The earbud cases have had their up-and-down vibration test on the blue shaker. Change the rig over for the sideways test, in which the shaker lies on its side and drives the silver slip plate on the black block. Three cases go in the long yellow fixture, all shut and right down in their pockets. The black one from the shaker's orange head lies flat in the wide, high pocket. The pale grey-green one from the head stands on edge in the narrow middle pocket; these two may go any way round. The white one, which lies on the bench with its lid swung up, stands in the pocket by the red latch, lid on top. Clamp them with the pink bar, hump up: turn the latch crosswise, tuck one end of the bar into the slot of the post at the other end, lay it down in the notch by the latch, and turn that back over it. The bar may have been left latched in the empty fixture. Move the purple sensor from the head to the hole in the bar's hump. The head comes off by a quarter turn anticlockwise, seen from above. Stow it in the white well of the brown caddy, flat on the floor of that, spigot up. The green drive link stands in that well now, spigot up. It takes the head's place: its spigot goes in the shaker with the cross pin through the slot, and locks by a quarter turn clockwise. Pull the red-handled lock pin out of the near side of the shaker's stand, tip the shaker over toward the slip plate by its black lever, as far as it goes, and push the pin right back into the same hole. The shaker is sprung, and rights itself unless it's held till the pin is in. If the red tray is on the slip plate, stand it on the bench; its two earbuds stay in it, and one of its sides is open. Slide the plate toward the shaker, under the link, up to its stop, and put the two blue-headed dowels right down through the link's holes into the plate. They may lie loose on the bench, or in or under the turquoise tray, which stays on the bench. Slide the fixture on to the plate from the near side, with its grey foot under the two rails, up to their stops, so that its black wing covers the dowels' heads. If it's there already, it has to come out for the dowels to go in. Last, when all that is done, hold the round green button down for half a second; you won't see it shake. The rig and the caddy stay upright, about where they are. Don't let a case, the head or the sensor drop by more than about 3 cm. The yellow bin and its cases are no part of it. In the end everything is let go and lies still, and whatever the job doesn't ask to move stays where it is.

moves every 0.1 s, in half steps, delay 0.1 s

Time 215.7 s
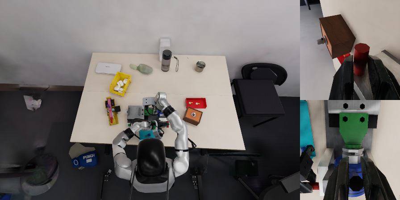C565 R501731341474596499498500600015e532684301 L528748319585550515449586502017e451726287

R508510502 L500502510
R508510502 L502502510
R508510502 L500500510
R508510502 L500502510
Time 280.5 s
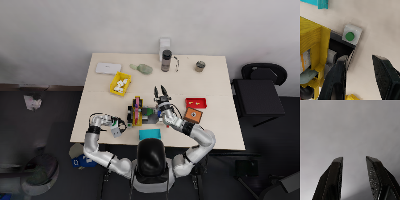C565 R507668350474496596404487474029e557662281 L449741317531595510408532476046e426687274

L482482489
L486484491
L490484494
L488484495
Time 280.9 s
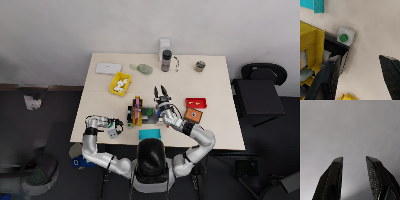C565 R507668350474496596404487474029e557662281 L446739315531595509409532476049e425686272

L488484495
L488486495
L494488498
L498490502
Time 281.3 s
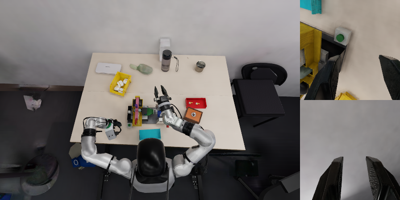C565 R507668350474496596404487474029e557662281 L444738314531595510408532476049e424686271

L502492502
L502492504
L504492502
L504492502
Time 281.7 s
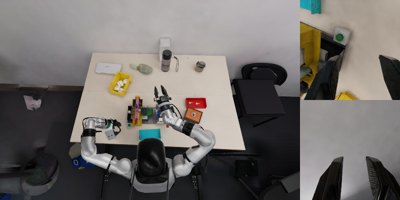C565 R507668350474496596404487474029e557662281 L444738314531595510409532476049e424686271

L502492502
L504494502
L502496502
hold
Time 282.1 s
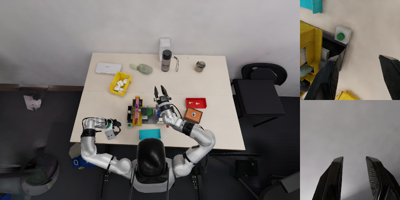C565 R507668350474496596404487474029e557662281 L444737314532594511409533476049e424686271

hold
hold
hold
hold
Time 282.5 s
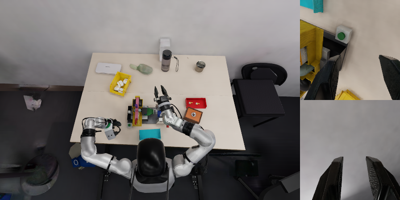C565 R507668350474496596404487474029e557662281 L444737314532594511409534476049e424686271

hold
hold
hold
hold
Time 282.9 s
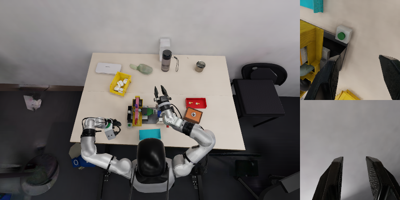C565 R507668350474496596404487474029e557662281 L444737314532594511409534476049e424686271

hold
hold
hold
hold
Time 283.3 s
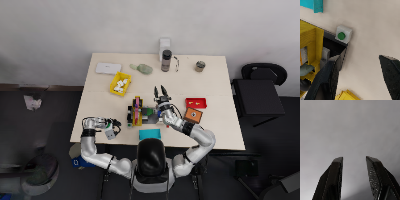C565 R507668350474496596404487474029e557662281 L444737314532594511409534476049e424686271

hold
hold
hold
hold
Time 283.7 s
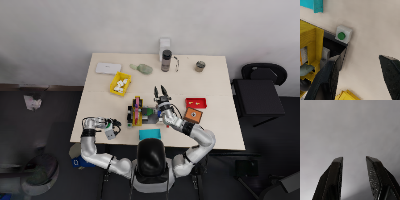C565 R507668350474496596404487474029e557662281 L444737314532594511409534476049e424686271

done
